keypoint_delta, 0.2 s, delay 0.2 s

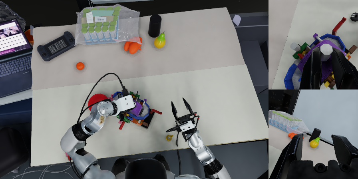R 177 799 249, -37 -19 91, 88 -39 28, 42. L -9 812 245, 69 64 33, 29 18 -94, 14. Camera 1021, -1 93 36, 100 1 0

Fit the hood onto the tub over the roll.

R511548483450498450431545487 L498499502494498518500503491
